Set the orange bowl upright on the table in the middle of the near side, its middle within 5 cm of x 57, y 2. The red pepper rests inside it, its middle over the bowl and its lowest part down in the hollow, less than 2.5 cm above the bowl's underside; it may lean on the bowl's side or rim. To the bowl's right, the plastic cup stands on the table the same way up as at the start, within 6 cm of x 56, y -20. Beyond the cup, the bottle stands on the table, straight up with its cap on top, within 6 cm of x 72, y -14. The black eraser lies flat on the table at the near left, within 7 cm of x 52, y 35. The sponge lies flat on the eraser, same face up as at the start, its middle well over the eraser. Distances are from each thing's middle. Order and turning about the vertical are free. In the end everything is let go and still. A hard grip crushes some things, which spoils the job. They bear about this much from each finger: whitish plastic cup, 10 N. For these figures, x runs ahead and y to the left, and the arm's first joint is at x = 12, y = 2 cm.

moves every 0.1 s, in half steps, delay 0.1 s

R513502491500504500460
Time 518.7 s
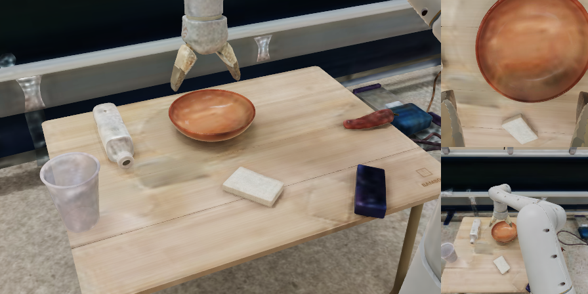C536 R492638491498599486591507541133e563537445

R529502482502506500460
R566500464504514500465
R591500450504520500484
R612498442506524500494
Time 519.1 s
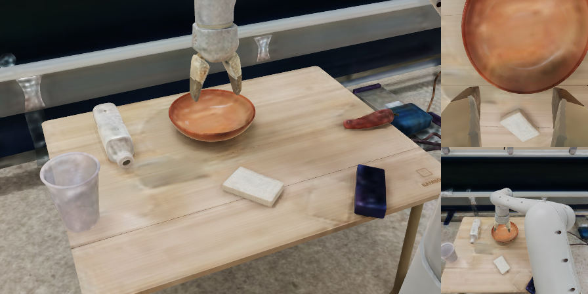C536 R501641484498599487594506534088e571532444

R620500438506526500500
R624500438506526500500
R622502438506526500500
R622504436506526500500
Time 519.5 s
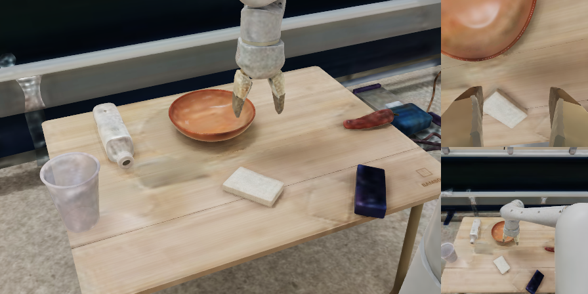C536 R524643469497600491599505516085e592521436

R620506436506526498500
R620508436506526498500
R618510434506526498500
R620514436506526498500
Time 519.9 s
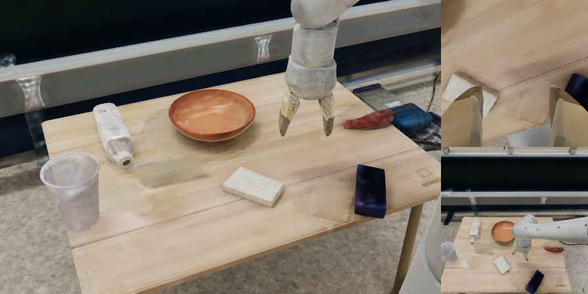C536 R547646455497600495600503497085e609512426

R620516434506526498500
R612522438506524496500
R604526443504522496500
R567528459502514498500
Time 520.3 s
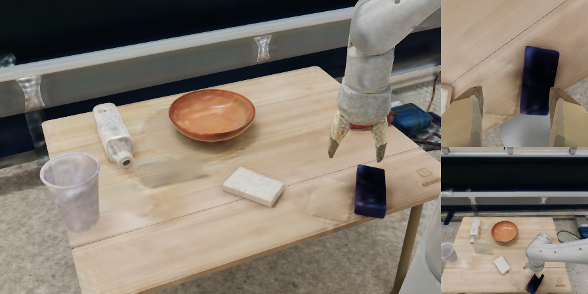C536 R570651441499600499598501479085e621507416

R541526479502508500500
R513516491
R506506494
hold
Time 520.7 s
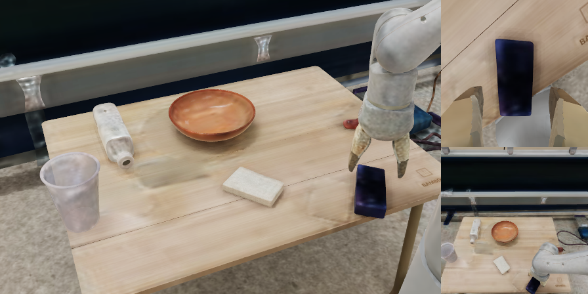C536 R577655437500600500597501474085e624507413

hold
R500522498
R500540498500498500500
R502550496
R500550496
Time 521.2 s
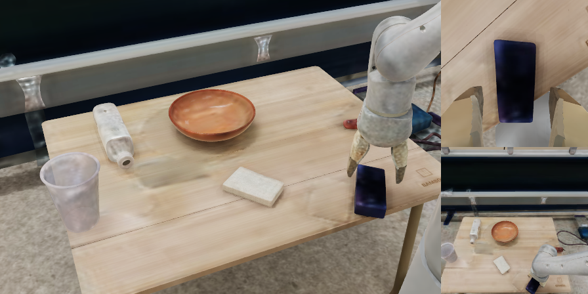C536 R577659437499600501597501475085e623509417

R500538496498500500494
R500524494498500500494
R500512498500500500488
R500504500500498500488
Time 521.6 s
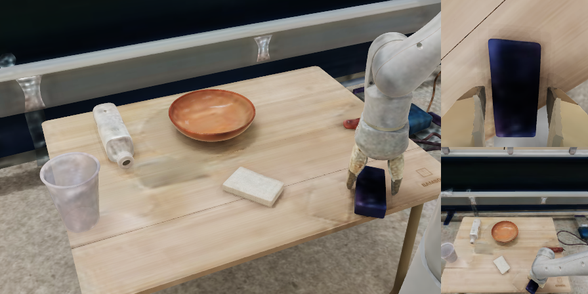C536 R577666437499600501597501475077e622514422

R500502500500498500488
R500502498500500500488
R500500498500500500488
R500500500498500500488
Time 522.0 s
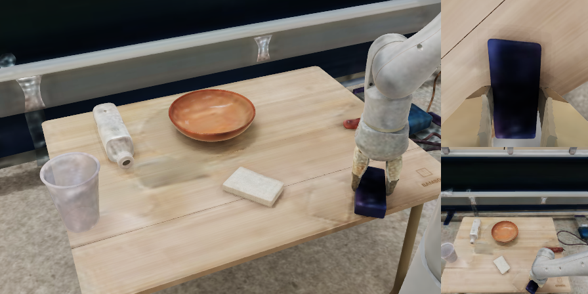C536 R577666437499600501597501475059e622514422

R498500500500500500488
R498500502500500500488
R500500498500500500488
R500500500500502500494
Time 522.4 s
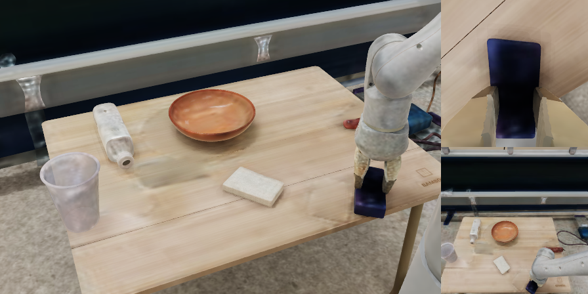C536 R577666437499600500597501475049e622514422

R500500500500500500494
R500500500500500500494
R500494500500500500504
R500486500
